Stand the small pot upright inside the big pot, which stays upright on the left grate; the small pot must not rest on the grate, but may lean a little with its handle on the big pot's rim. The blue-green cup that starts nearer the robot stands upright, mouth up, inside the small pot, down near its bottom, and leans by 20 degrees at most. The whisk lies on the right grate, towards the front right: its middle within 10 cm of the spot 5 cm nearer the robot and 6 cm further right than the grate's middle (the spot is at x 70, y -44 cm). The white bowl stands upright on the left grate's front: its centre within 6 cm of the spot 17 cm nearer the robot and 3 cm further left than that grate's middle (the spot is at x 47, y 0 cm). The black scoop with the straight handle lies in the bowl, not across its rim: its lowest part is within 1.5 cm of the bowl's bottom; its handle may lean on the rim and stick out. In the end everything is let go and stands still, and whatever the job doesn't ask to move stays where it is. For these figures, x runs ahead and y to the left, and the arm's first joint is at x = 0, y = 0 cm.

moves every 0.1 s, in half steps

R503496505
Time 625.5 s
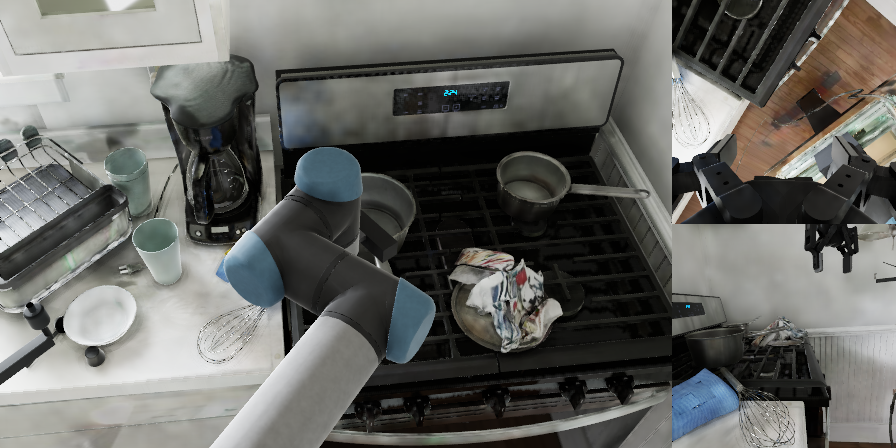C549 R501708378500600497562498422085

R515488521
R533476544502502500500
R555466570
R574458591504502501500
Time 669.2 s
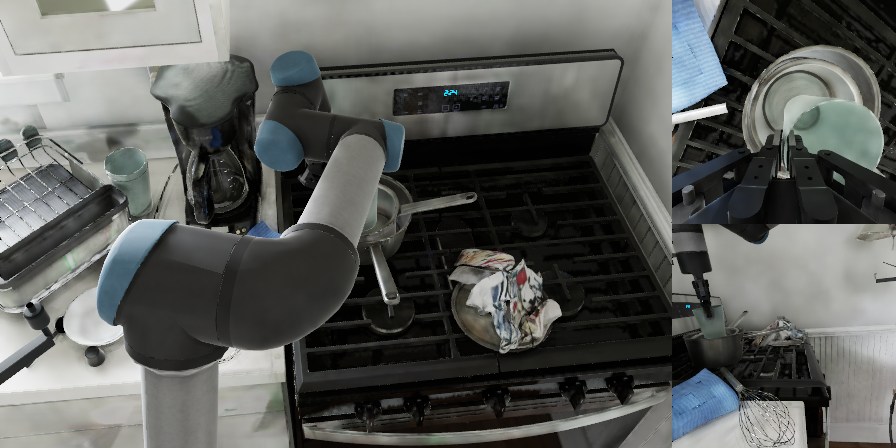C549 R504731465525597502580479556004

R500534500
R500532500
R500528500
R500524498
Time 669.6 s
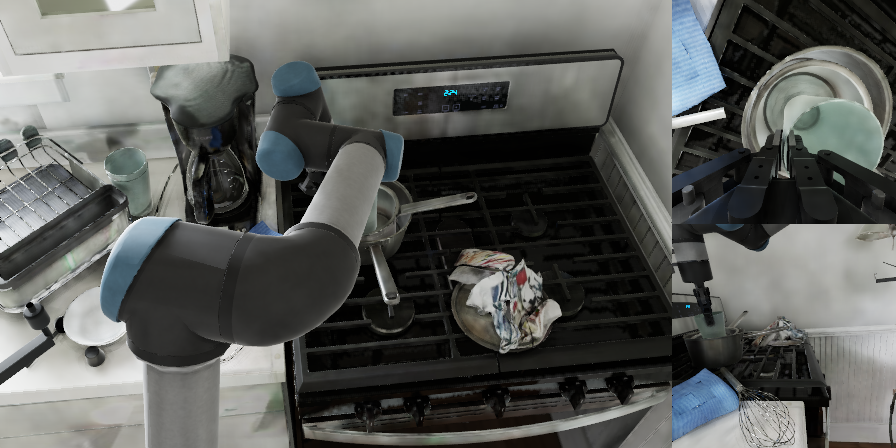C549 R504736465525597502580479556004

R500520498
R500514498
R500508500
R500504500500500500520
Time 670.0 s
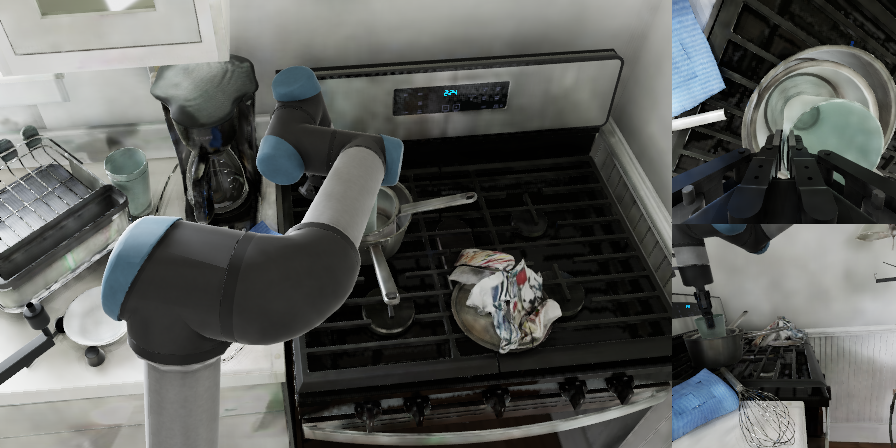C549 R504737465525597502580479556004

R500502500500500500520
R500502500500500500520
R500500500500500500510
hold
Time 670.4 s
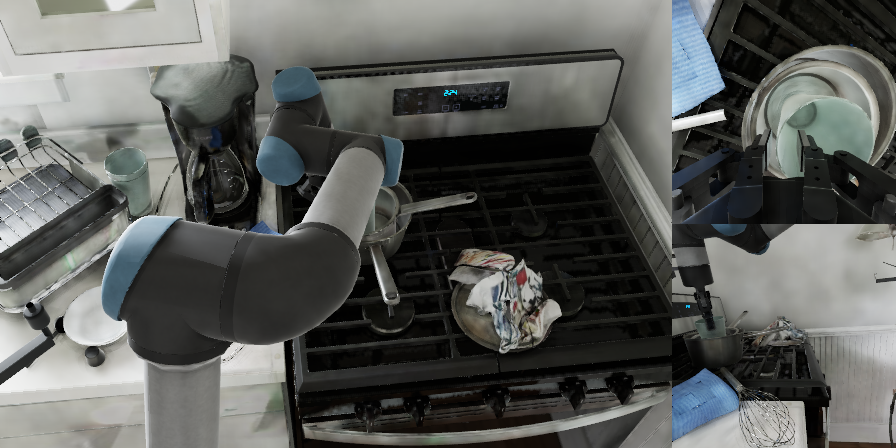C549 R504738465524597502580479556024

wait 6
R494482499
R490462498
R475442494500506502508
R464432488502512502508
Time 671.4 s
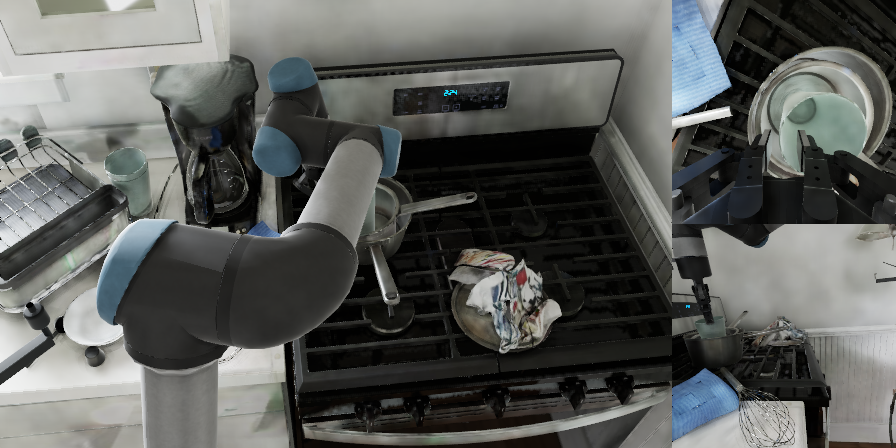C549 R501732464524597501581480555028

R458442485504516503516
R462454485506514503509
R477476492504508503508
R488484496
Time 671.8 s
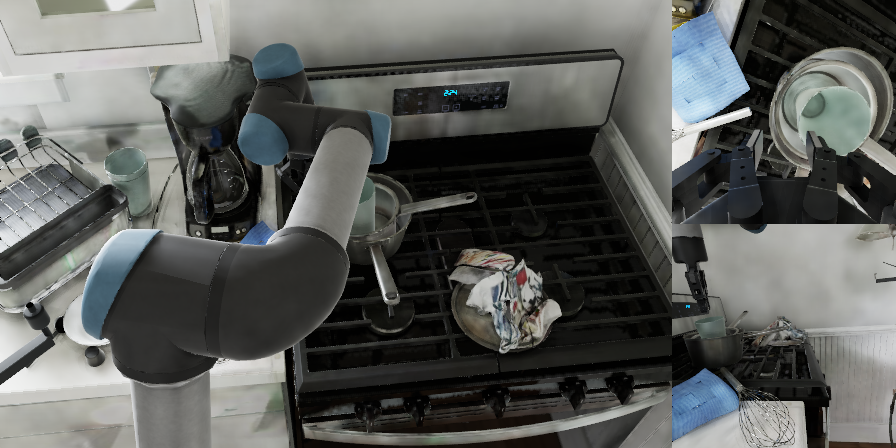C549 R496725462522597501585480548040

R496492499
R498494500
R498494500
R498494500
R498494500
hold
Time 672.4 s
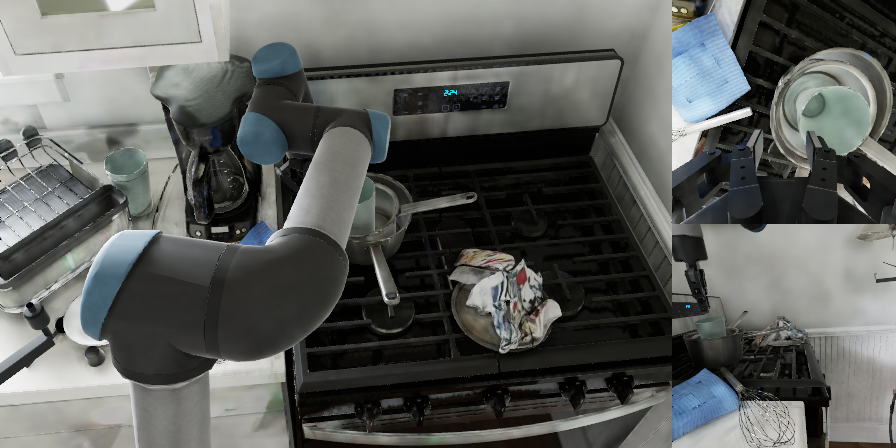C549 R496725462522597501585480548040

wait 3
R498502498500502500500
R495508495502508500500
R490518488504518503500
R485528481507528505500
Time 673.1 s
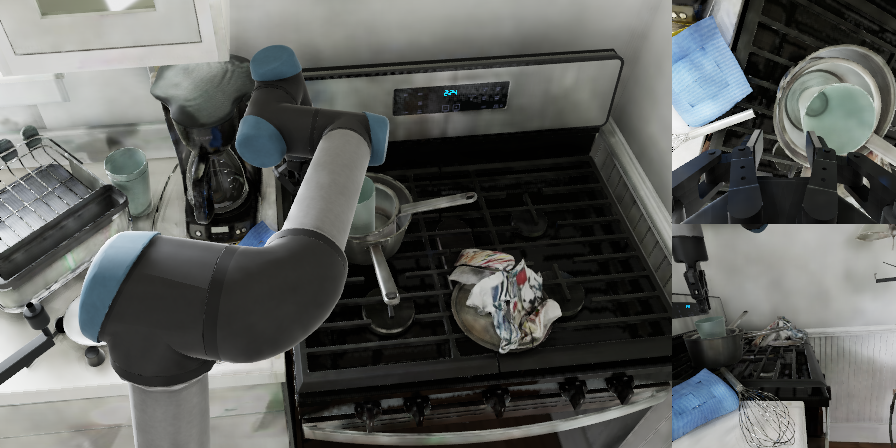C549 R494726461522598501589480542040

R480536472507538507500
R475544467509546510500
R472548461508552512500
R469552456508556512500
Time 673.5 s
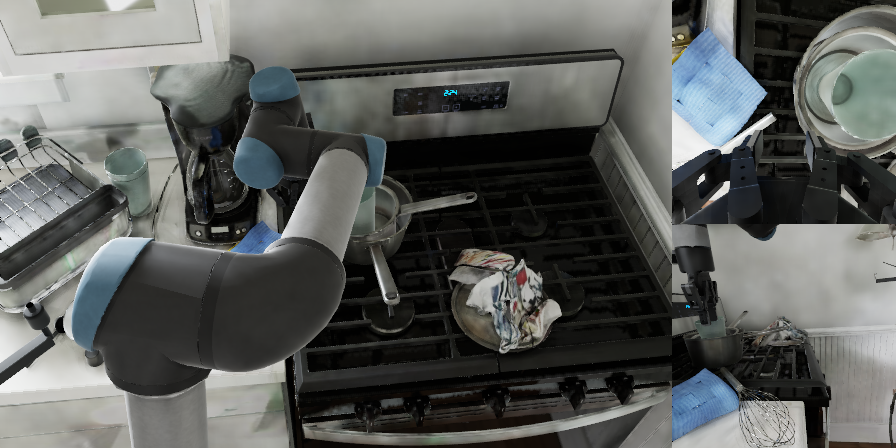C549 R490734455516599501598484514040

R468554452508558512500
R466556450506560511500
R464556447506562511500
R464554447504562511500
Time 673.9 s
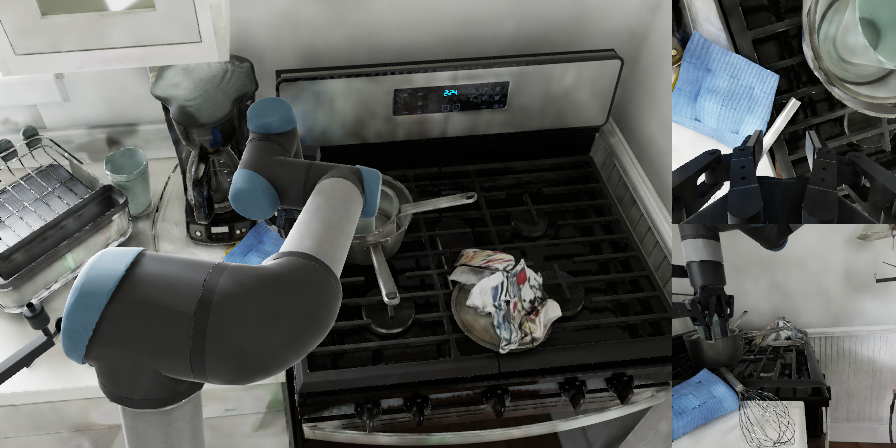C549 R483743446509600500597491476040

R467550446504560511500
R468546448502556511500
R470542450502550511500
R473538457501544508500
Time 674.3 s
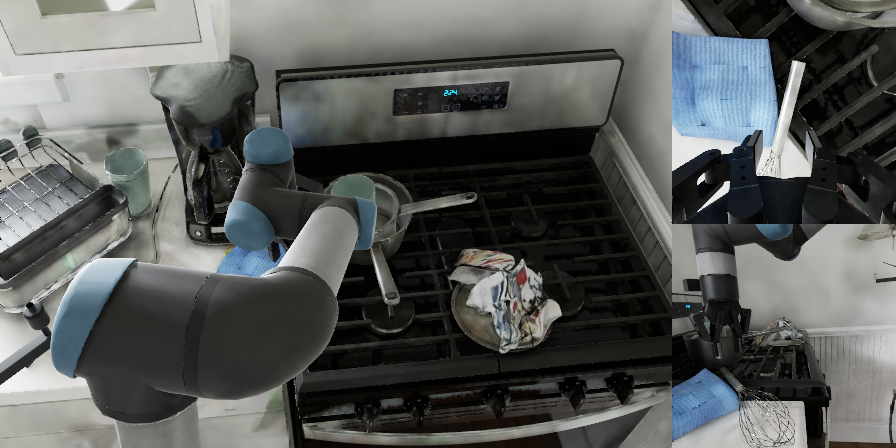C549 R478750438504600500585497448040

R478530464501536506500
R484524473499528504500
R491516482499518504500
R495508491500508502500
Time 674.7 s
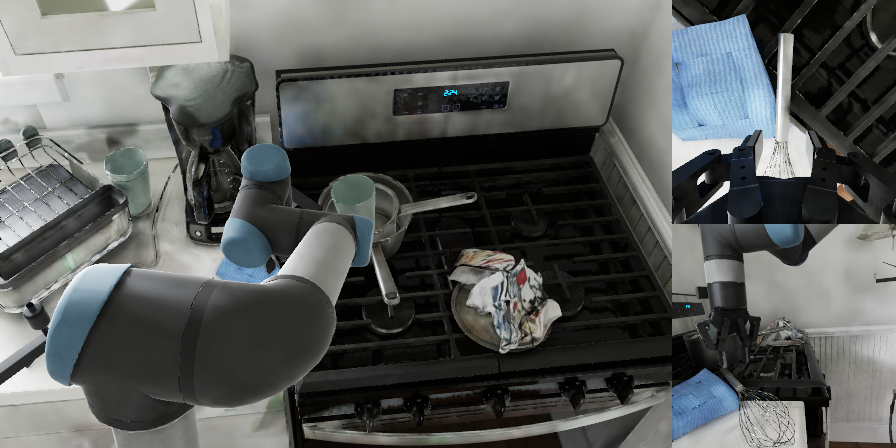C549 R475754433500600500574500432040

R499504496
hold
R500504498
R500502498
R500502498
R500502498
hold
R500512500
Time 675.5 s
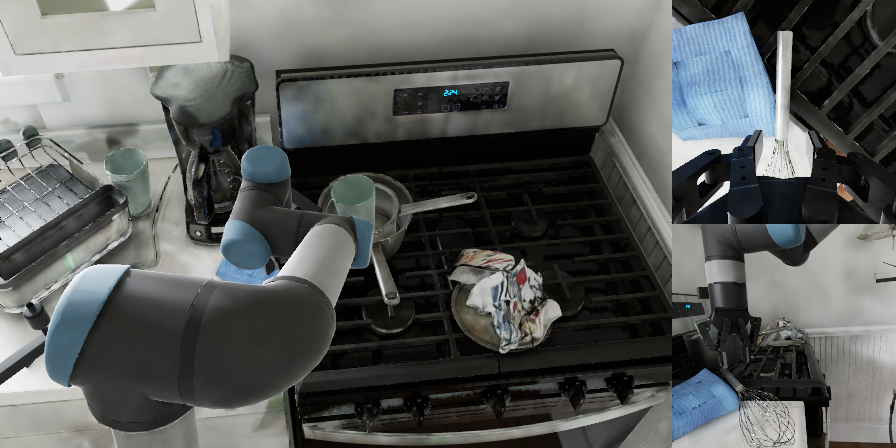C549 R475755433500600500573500432040

R500520502
R497528504
R497528504
R498530502
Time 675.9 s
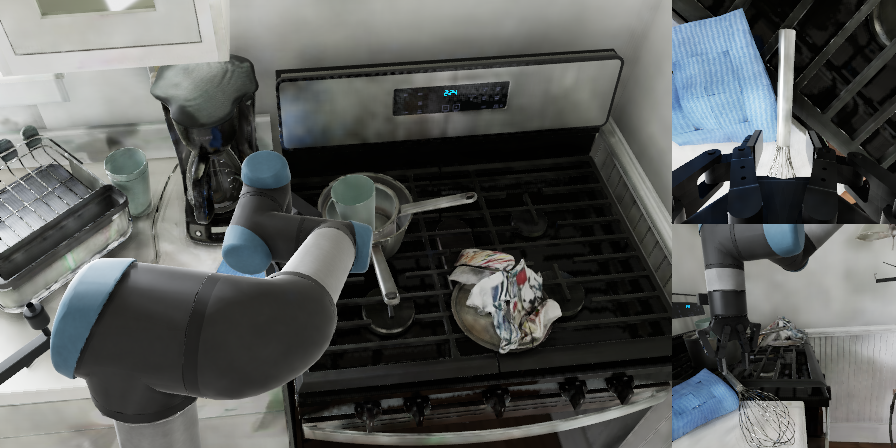C549 R474759433500600501573500432040

R498532500
R498532500
R498532500
R500528500
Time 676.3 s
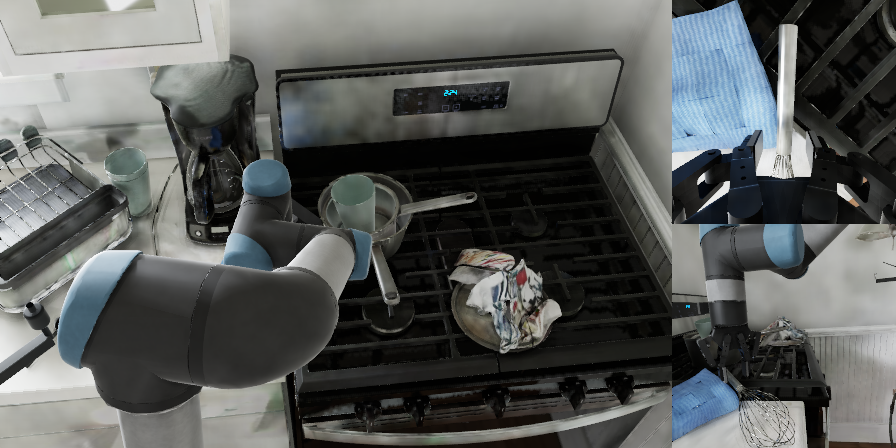C549 R474763434500600501573500432040

R500526498
R500522498
R500520498
R500512500498502500460
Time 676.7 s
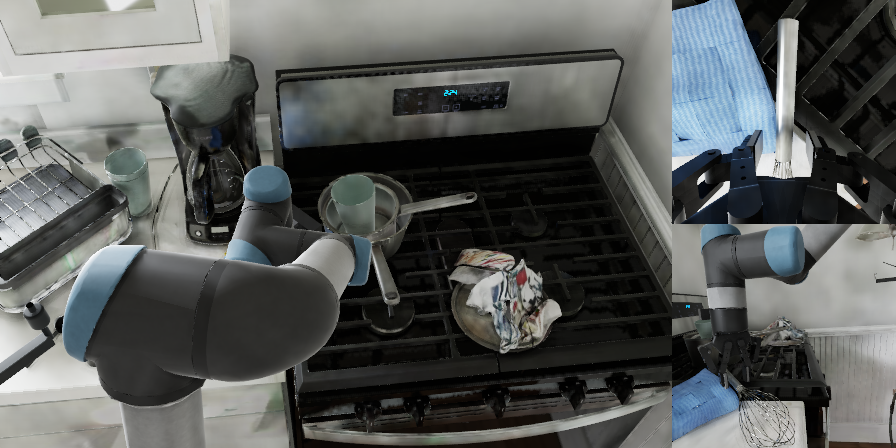C549 R474766434500600501573500432040

R500508500498502500460
R500504500498502500460
R500504500500500500475
R500504498500500500484
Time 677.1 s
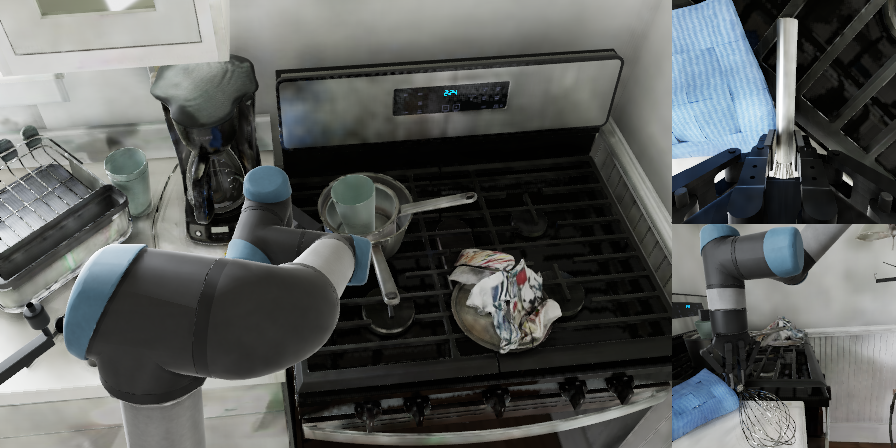C549 R474767434500600500573500431016

R500504500500500500484
R498504498498500502484
R498504498
R498504498
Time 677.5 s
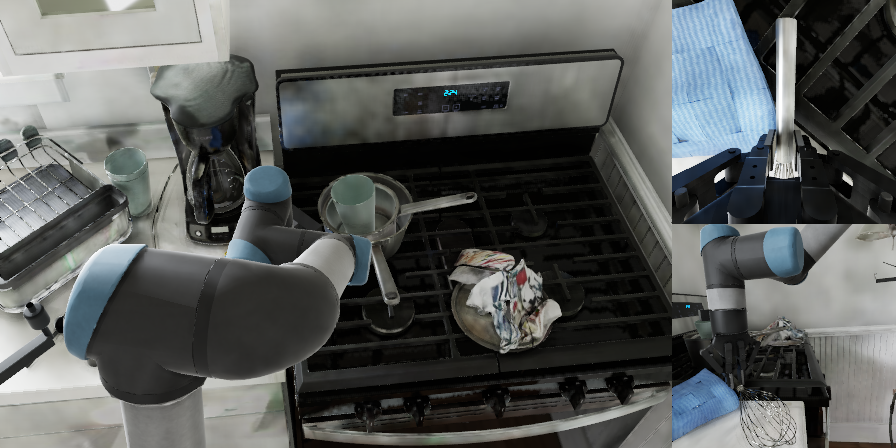C549 R474767434500600500573500431016

hold
hold
R500482498
R501462496
R504430488500510500490
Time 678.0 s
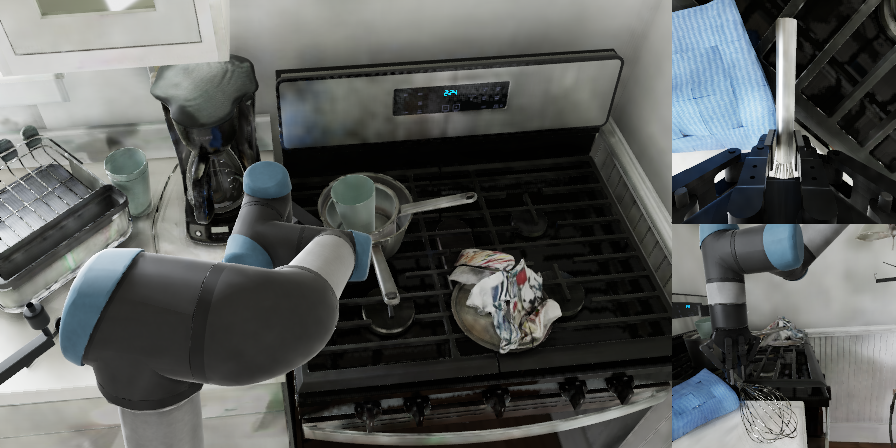C549 R474764433500600500573500431016

R507412483502518500490
R510402475504528501490
R511404471504530501490
R510422475502528500490
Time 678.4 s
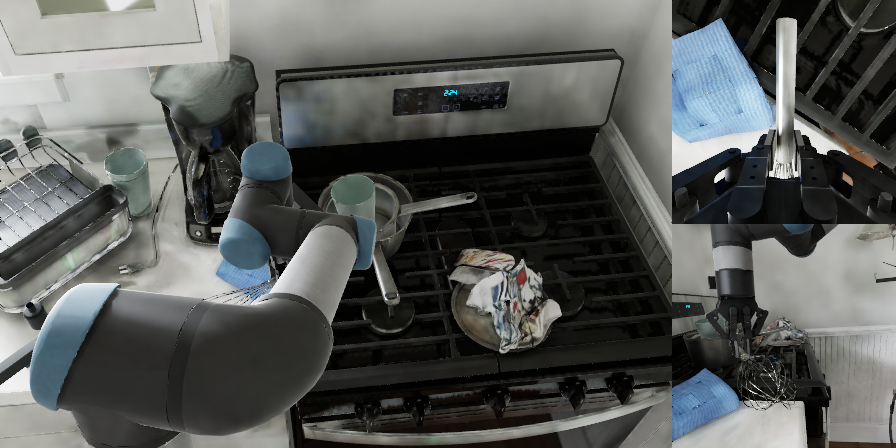C549 R475747428499600501561501421016

R508436479502522500490
R506466491502512500490
R503482496
hold
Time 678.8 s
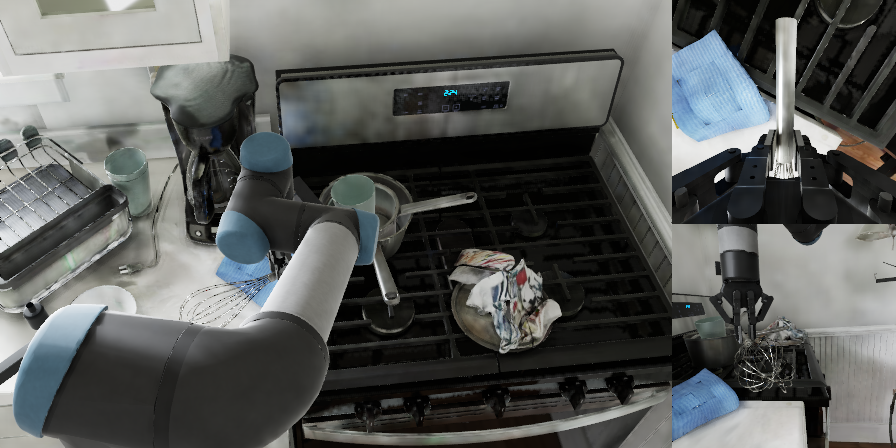C549 R476741426500600502555502416016

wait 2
R515492509500506500490
R554476527500524500490
R613452553502550502490
R675430568503574505490
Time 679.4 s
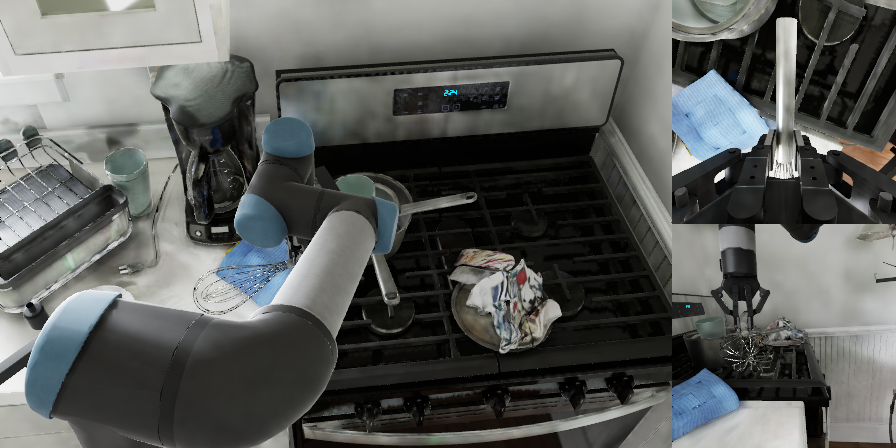C549 R488736432499600502538503407016

R728412567505592507490
R765400551505604507490
R788394524505610507490
R688432505503572505490
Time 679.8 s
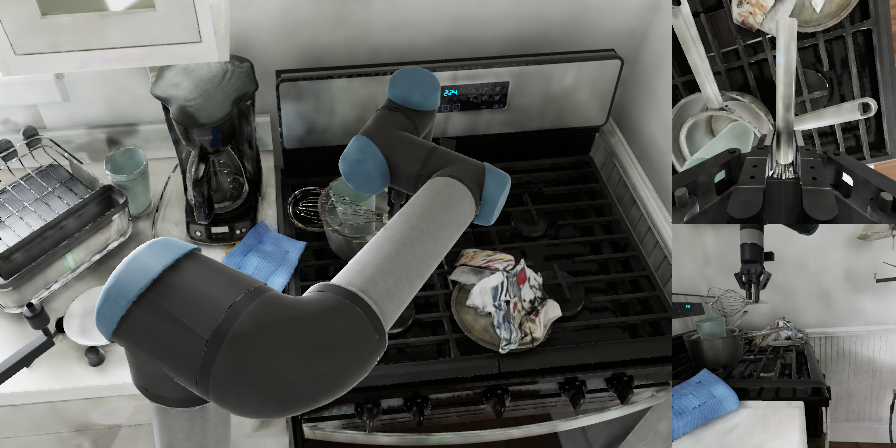C549 R534718440498600507477506403016

R685434484503568507490
R688432469505570507490
R739412451505590507490
R684434446503572505490
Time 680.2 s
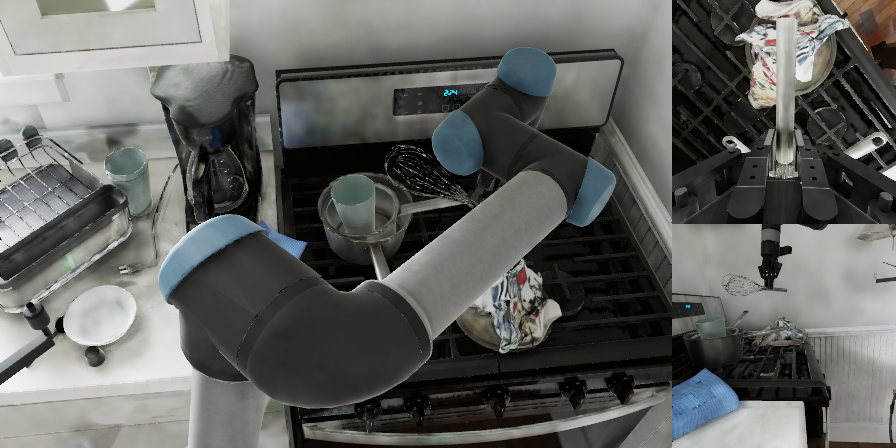C549 R568705434498599510436507423016

R616460461501546504490
R552484480502520502490
R513498496
hold
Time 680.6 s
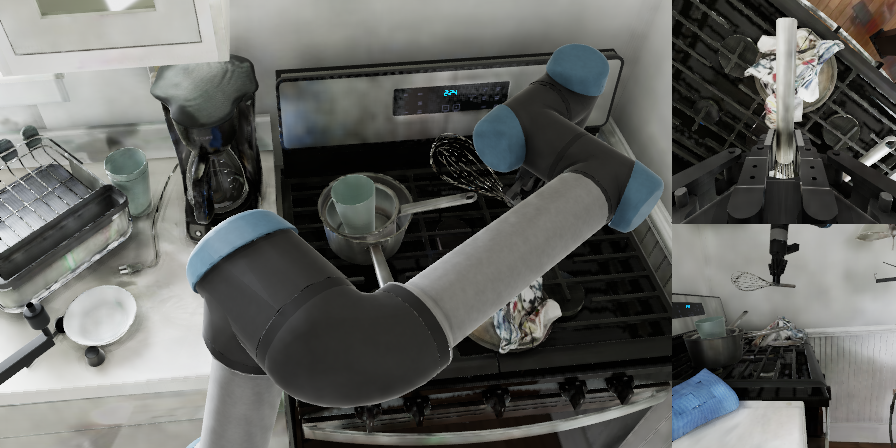C549 R579701430499599511426507433016

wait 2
R527522509500508500490
R593574526501528504490
R676650540503554509490
R735716537504574511490
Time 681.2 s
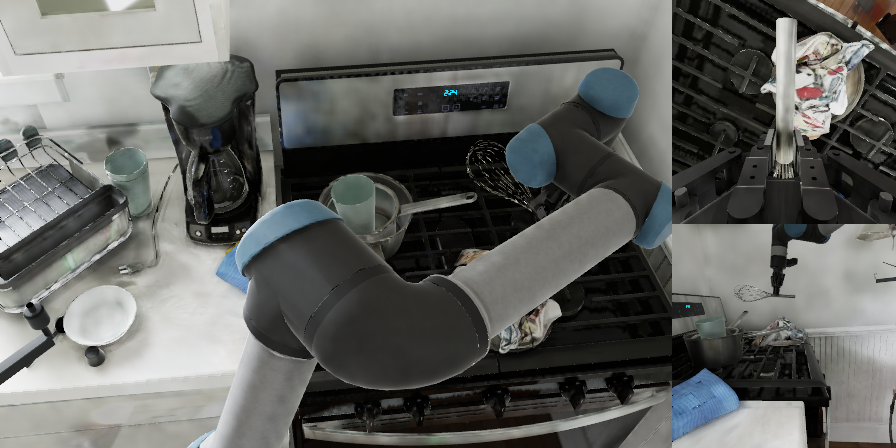C549 R598717435498599513413505450016

R663658519503552507490
R654666503503552507490
R637662493503548509490
R642674489503552509490
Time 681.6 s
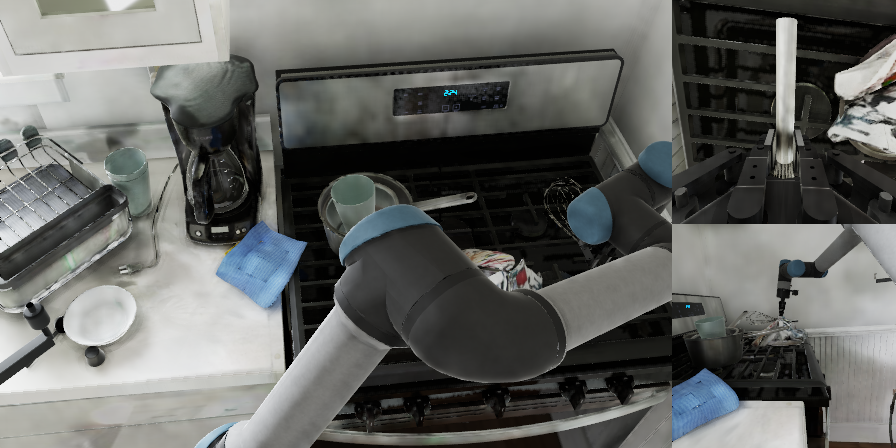C549 R625745436498599515402502479016

R564586491501524504490
R517522497500506500490
R502502498
hold
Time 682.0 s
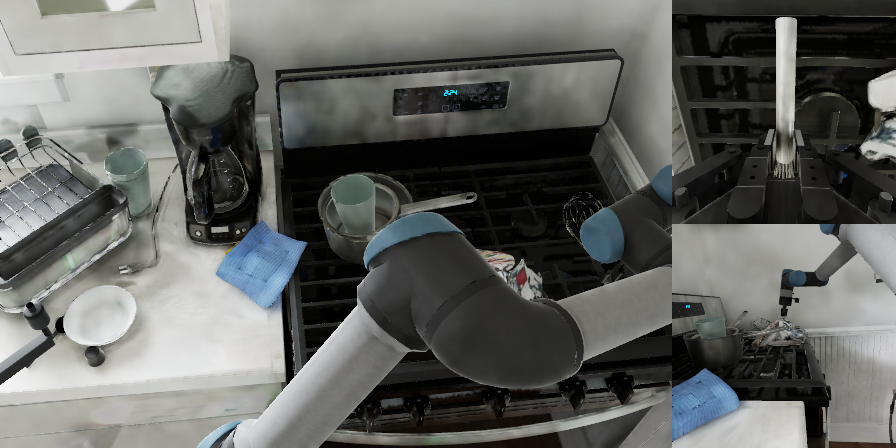C549 R633756435498599516401500489016

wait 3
R500510500
R500520500
R500528500
R498530500
R498528500
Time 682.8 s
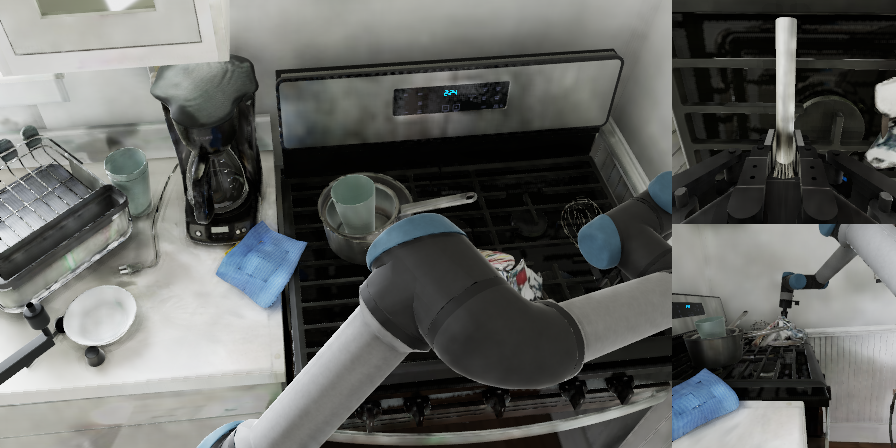C549 R633759435499599516401500489016

R498524500
R498520500
R498518500
R498514500
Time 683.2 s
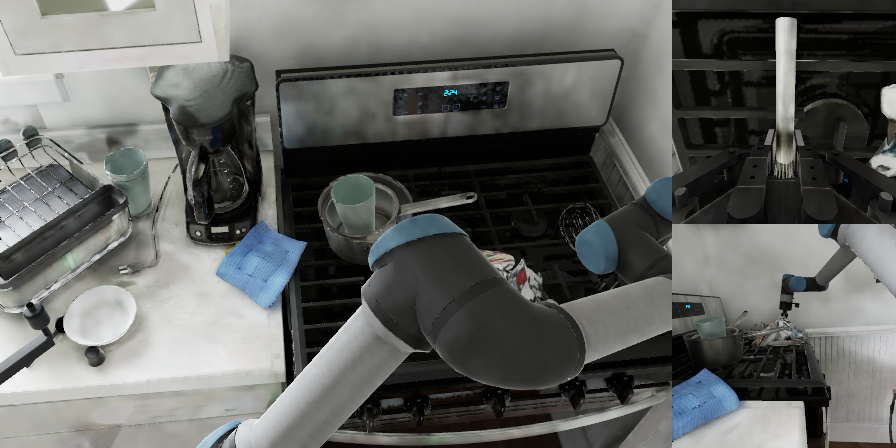C549 R633762435499599516401500489016

R498508500
R498504500500500502516
R498504500500500502516
R498504500500500500516
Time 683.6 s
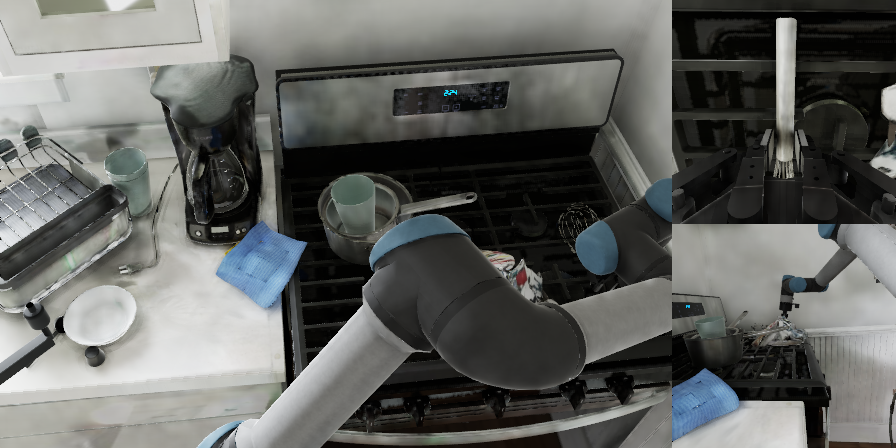C549 R633763435498599516401500489027

R500502500500500500511
hold
R500496502
hold
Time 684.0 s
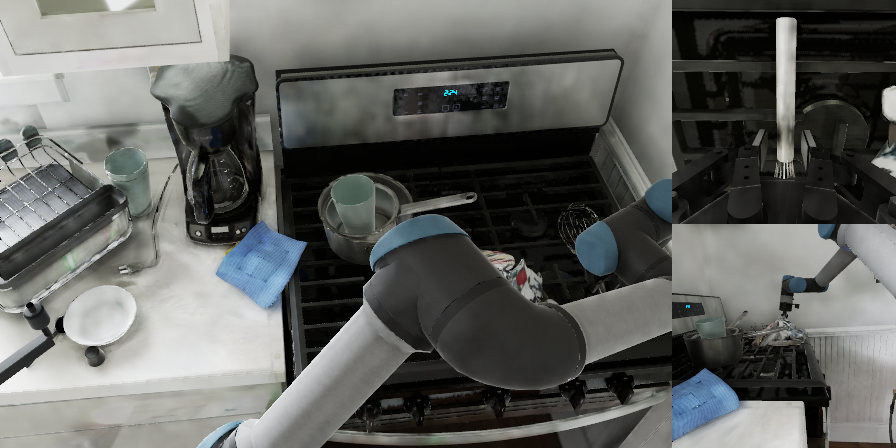C549 R633763435498599516401499489032

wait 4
R499472496
R495446491
R467420488500490498500
R439412488499482496500
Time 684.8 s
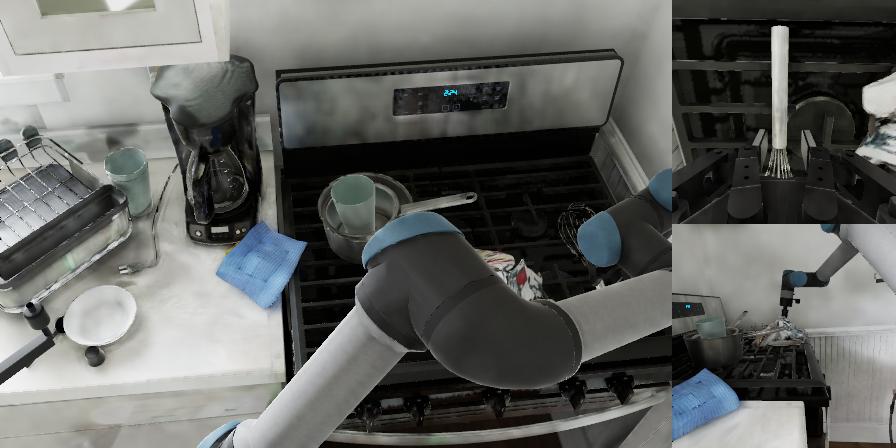C549 R629755433498599515401500486032

R411412489499474494500
R402418492499472494500
R396424493499470494500
R396424493499470496500
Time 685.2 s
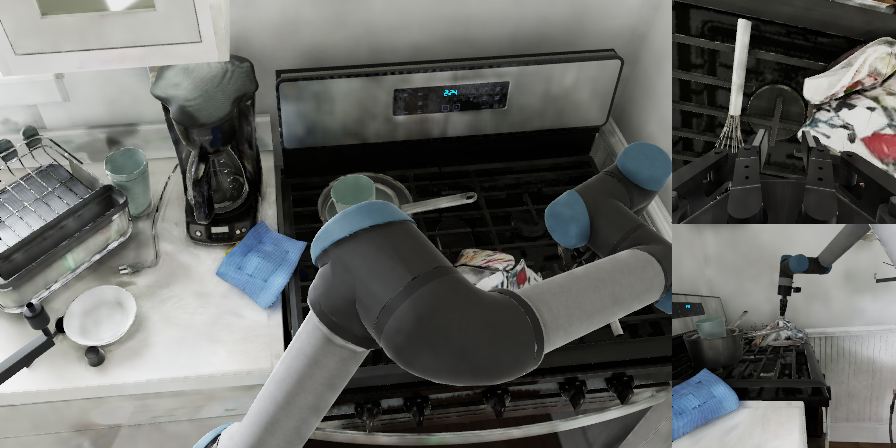C549 R612741432498599514405503469032

R394424490499470496500
R394424490499470496500
R394424490499470494500
R394426492499470496500
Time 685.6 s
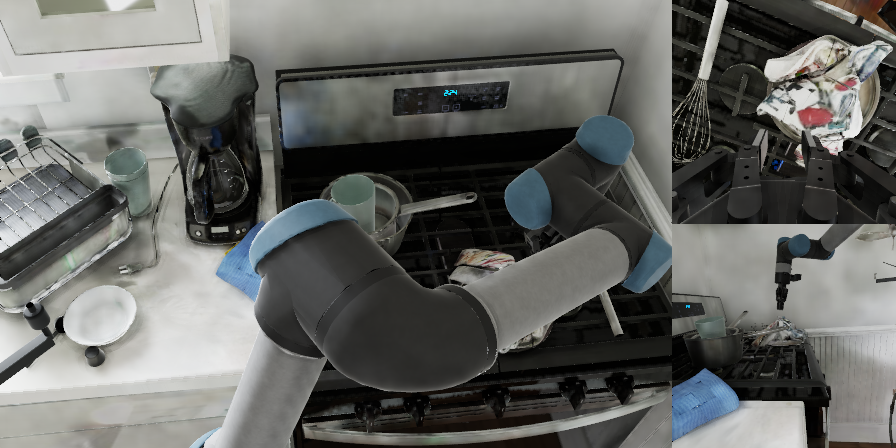C549 R593728430498599513412505453032

R394426490499470496500
R394428490499470496500
R394426490499470496500
R394426490499470496500
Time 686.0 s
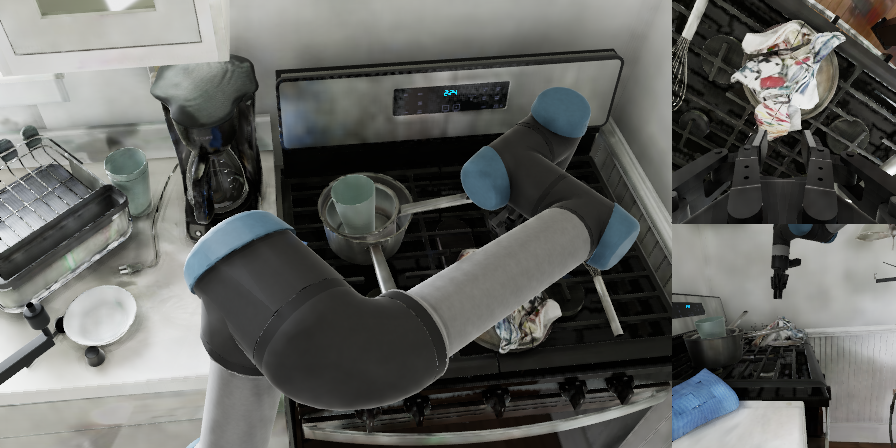C549 R575715429498599512423507437032

R394426490499470496495
R394428490499470496495
R394428490499470496495
R394428490497470495500
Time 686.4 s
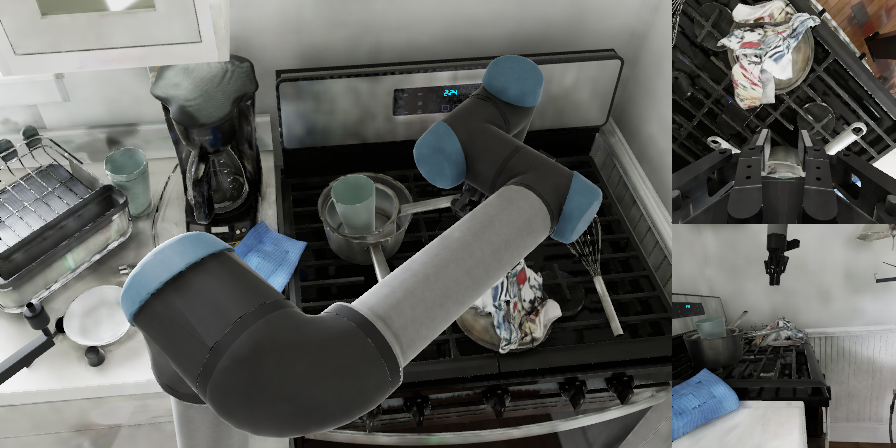C549 R556702427499599511436508424027

R396428491499470496500
R398430491498472498500
R416440492498476498500
R434452495498482498500
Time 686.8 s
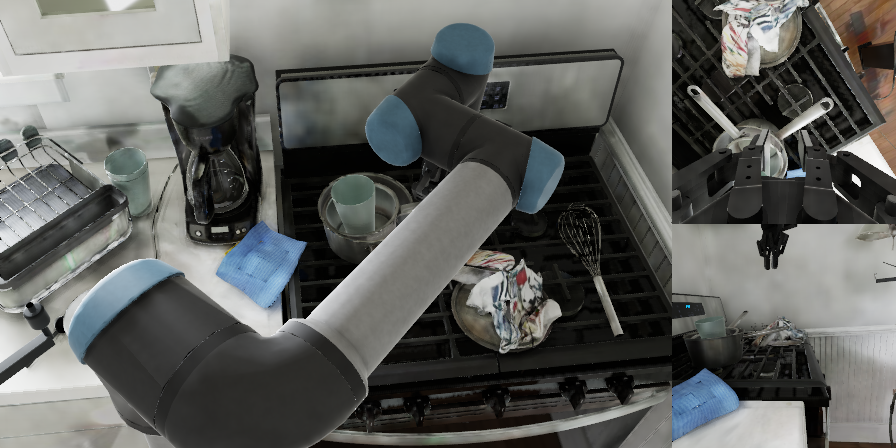C549 R539691426498600509449507414027

R466474498500490498500
R484486499
R498494500
R500496498
hold
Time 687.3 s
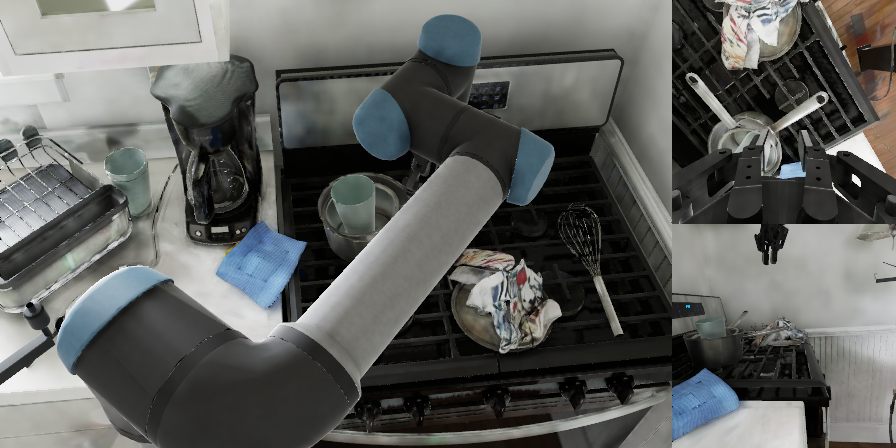C549 R536689426499600510452508413027

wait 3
R493502505500498500500
R472512520498490500500
R440526543498480500500
R402542563498470500500
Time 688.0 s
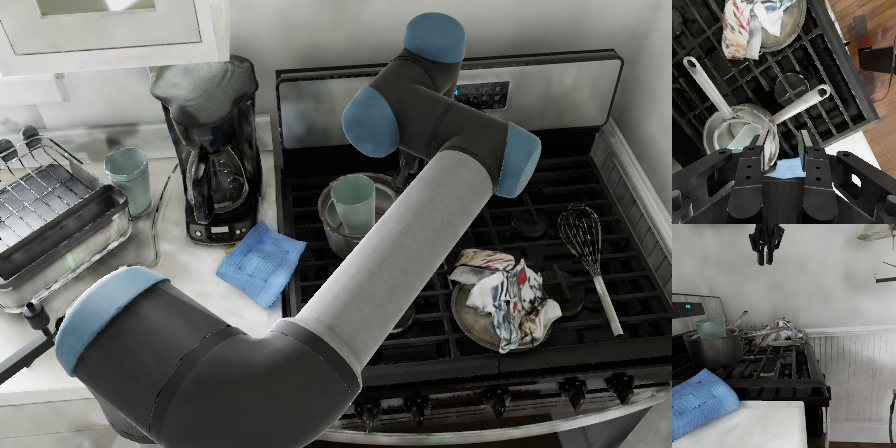C549 R529691430498600509458508409027

R365556577498462500500
R330570583496454499500
R296582581496446497500
R265592570496440497500
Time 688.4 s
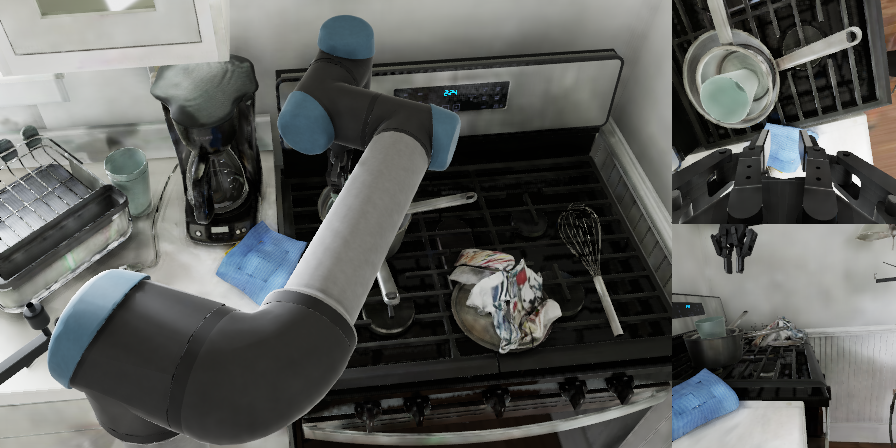C549 R504700442497600507482507402027

R236600553496436497500
R215608529494434497500
R312574511496456497500
R305576490496456497500
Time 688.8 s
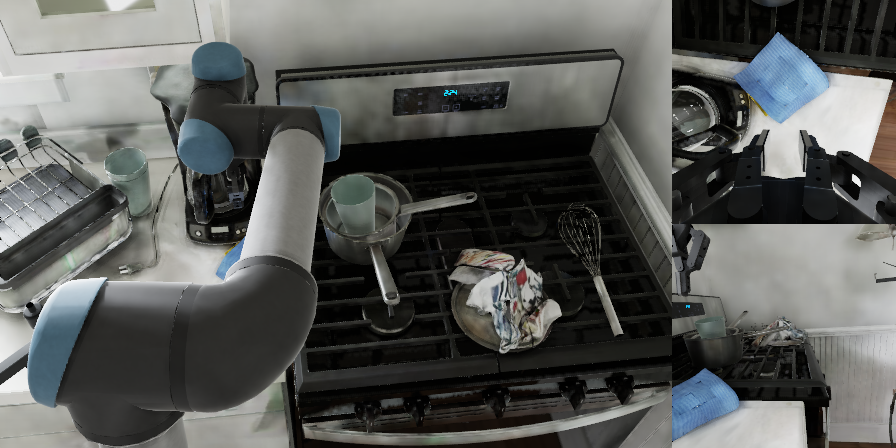C549 R456717449497600505521505402027

R282584469496450497500
R302578469496456497500
R310578450496456497500
R297582427496454497500
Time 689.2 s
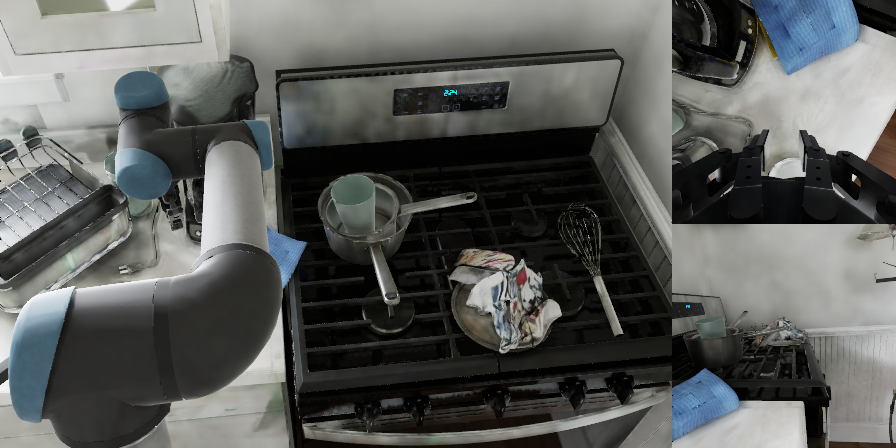C549 R421729443497600503547504412027

R317574433496458497500
R333572419498460498500
R338574404498460498500
R291594366497448495500
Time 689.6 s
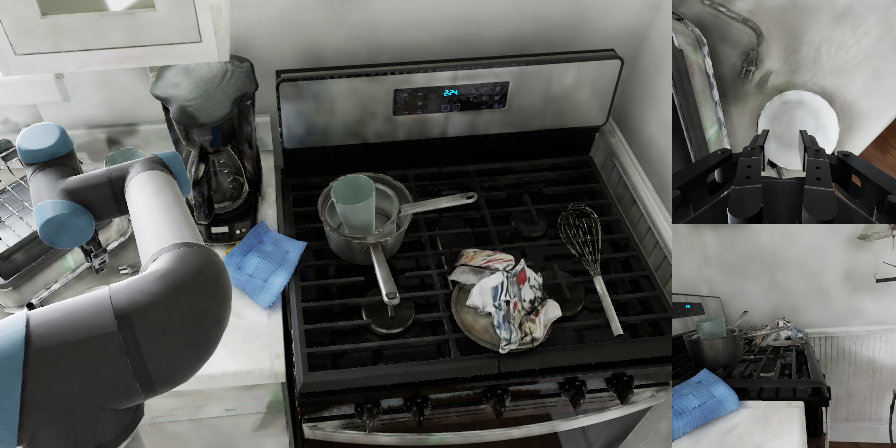C549 R387742427498600501570502428027

R325582369497454495500
R363570384499462496500
R402554408498472498500
R443538442498482498500
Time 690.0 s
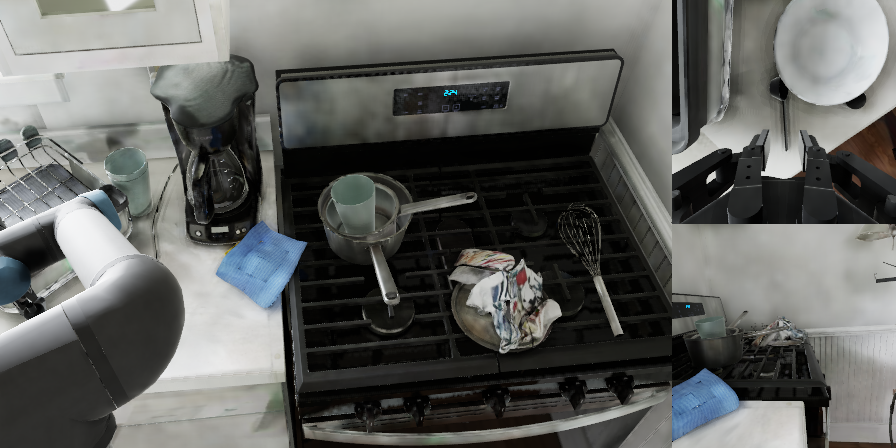C549 R363753408500600500584500445027

R476522472498492500500
R493510491
R501508496
R500506498
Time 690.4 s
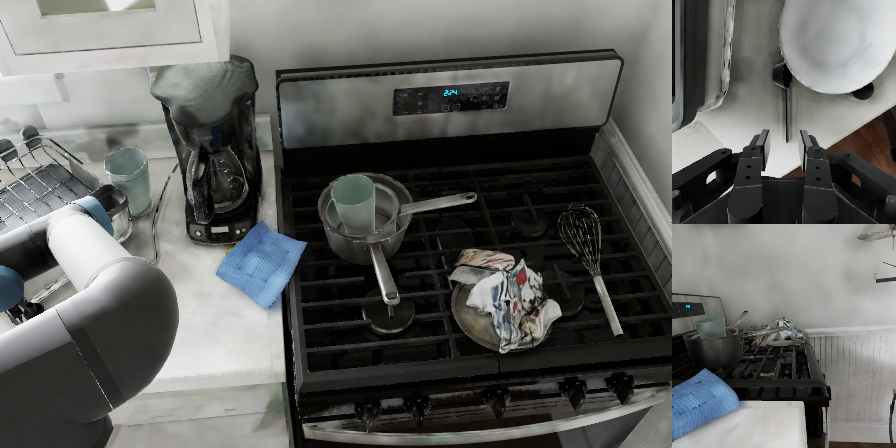C549 R362754406499600500585500447027

R500506498
R500504498
R500504498
R500504498
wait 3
R500512500
R500522500500498500500
R502530500
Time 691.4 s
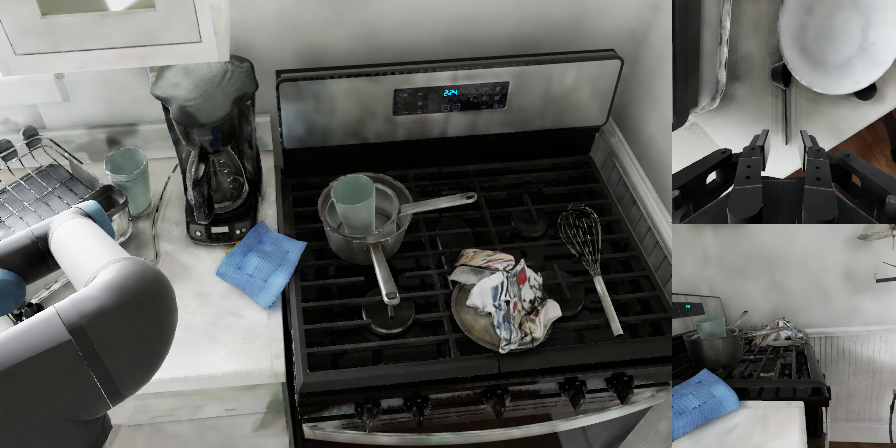C549 R362757405500600500585500448027

R502530500
R502530500500498498500
R502530502
R504530503500496500500
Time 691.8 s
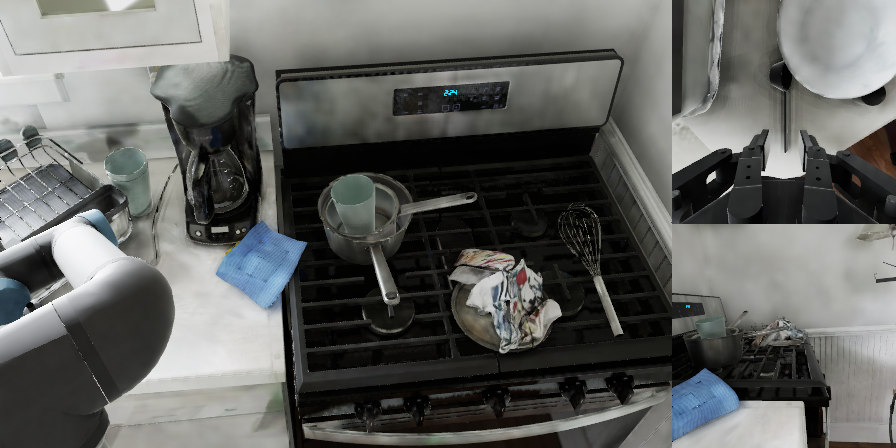C549 R362762406500600500586500449027

R504530503
R504530501
R502530502500498500500
R504530503
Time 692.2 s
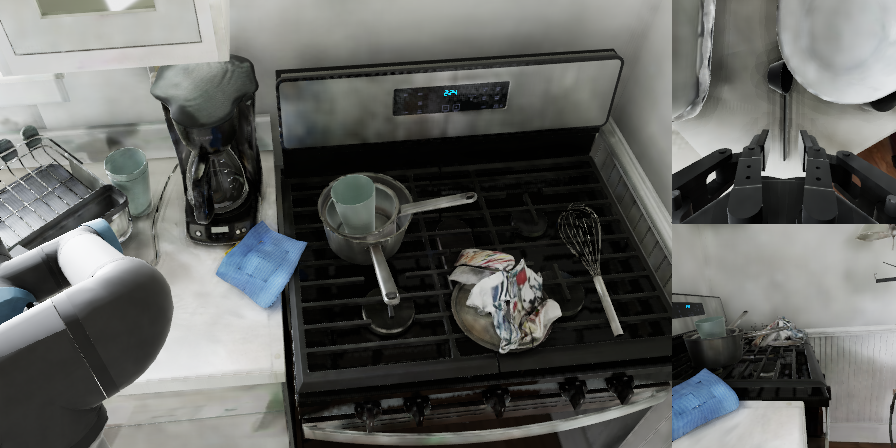C549 R362767406500600500587500450027

R504530503
R504530501
R502530502
R502526502
